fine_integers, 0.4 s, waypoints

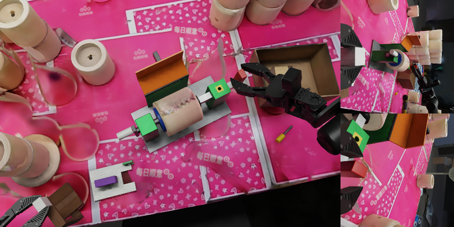R 495 -273 170, 71 53 -47, 61 -80 1, 56. L 249 385 212, 42 -85 -31, -90 -44 0, 32. Camera 213 28 1021, 24 -6 -97, -25 -97 0
49481,-27253,16982,-23122,-7842,-13997,5601,24887,38477,21207,18211,-11251,13127,3191

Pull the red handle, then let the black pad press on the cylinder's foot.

49480,-27257,16984,-23114,-7845,-13977,5505,24902,38719,20014,18270,-11220,13138,0
